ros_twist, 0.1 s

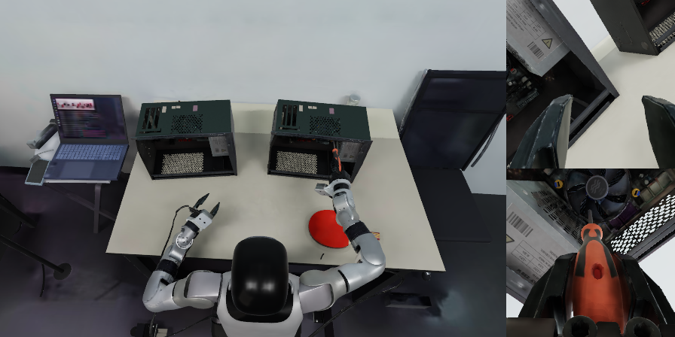R 453 -250 221, 100 1 -7, 4 72 69, 22. L 327 176 124, 88 -47 0, -39 -73 -57, 45. Camera -165 13 1047, 57 2 -82, 6 -100 1

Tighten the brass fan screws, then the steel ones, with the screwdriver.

right_twist: {linear: {x: 0.000, y: 0.000, z: 0.000}, angular: {x: 0.00, y: 0.00, z: 0.00}}
right_gripper: {position: 0.000}
left_twist: {linear: {x: 0.000, y: 0.000, z: 0.000}, angular: {x: 0.00, y: 0.00, z: 0.00}}
left_gripper: {position: 0.045}
